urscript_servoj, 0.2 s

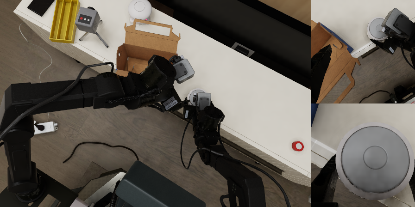R joints 36 127 -83 -27 -17 -8, 498 -9 33, 69 36 -62, 46 -89 0, 81. L joints -43 99 -98 22 19 8, 450 71 248, 57 -35 -74, -52 -86 0, 100. Camera 277 43 869, 15 9 -98, 51 -86 0
servoj([0.6329, 2.2121, -1.4539, -0.4762, -0.2930, -0.1344]) # right
rq_move(51) # right
servoj([-0.7451, 1.7326, -1.7114, 0.3865, 0.3313, 0.1335]) # left
rq_move(4) # left

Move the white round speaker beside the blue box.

servoj([0.6356, 2.2298, -1.4534, -0.5103, -0.2935, -0.1314]) # right
rq_move(88) # right
rq_move(0) # left
